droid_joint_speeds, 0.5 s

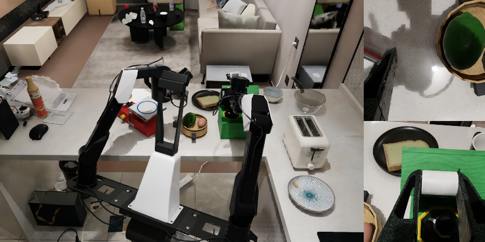R joints 28 96 -75 -24 -5 -9, 515 -129 257, 87 38 -32, 40 -92 0, 26. L joints -48 114 -124 57 42 -38, 431 98 194, 56 7 -82, 12 -99 0, 67. Camera -623 -373 1003, 71 31 -63, 39 -92 -1

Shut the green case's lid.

[-0.01, -0.18, 0.45, -0.07, -0.02, 0.02, 1.00, 0.00, 0.00, 0.00, 0.00, 0.00, 0.00, 0.33]
